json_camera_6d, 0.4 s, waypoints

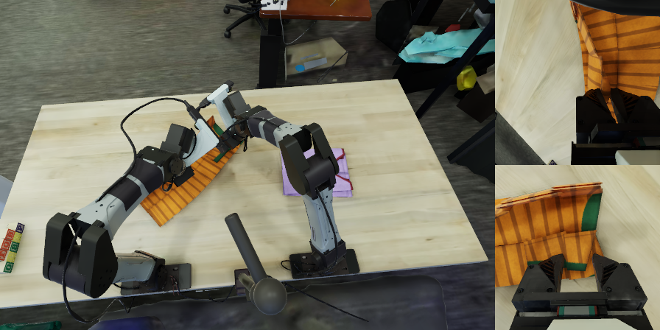R -70 -83 997, -36 16 92, 65 -67 37, 47. L -224 8 863, -18 3 98, 61 78 9, 11. Camera 851, -1 -48 -87
{"right": {"position": [-0.070, -0.083, 0.997], "rotation": [-0.671, -0.728, -0.136, 0.649, -0.667, 0.366], "gripper": 0.047}, "left": {"position": [-0.224, 0.008, 0.863], "rotation": [0.769, -0.619, 0.162, 0.614, 0.785, 0.087], "gripper": 0.011}}

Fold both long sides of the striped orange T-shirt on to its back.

{"right": {"position": [-0.065, -0.074, 1.000], "rotation": [-0.685, -0.723, -0.097, 0.650, -0.665, 0.369], "gripper": 0.048}, "left": {"position": [-0.237, 0.009, 0.899], "rotation": [0.772, -0.617, 0.152, 0.512, 0.746, 0.425], "gripper": 0.000}}
